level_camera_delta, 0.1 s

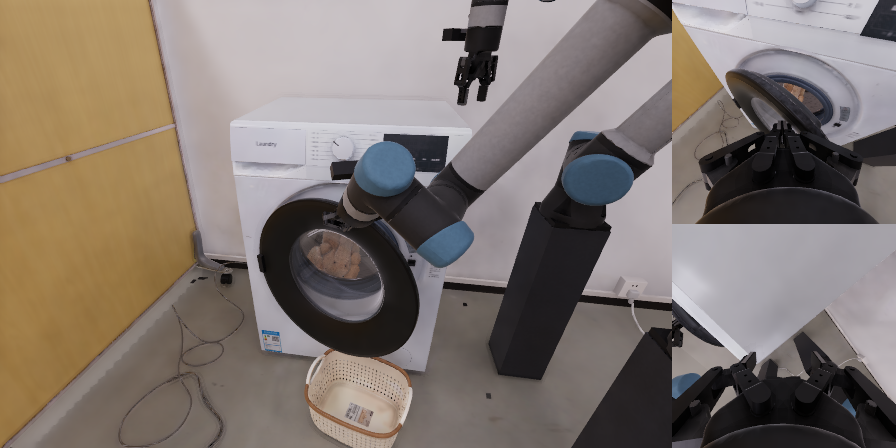R 338 115 849, 2 100 0, 76 -1 65, 85. L 24 342 621, -16 69 70, 98 0 22, 1. Camera 1018, 0 48 88, 100 0 0

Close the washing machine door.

R500500500 L534510537509510501499
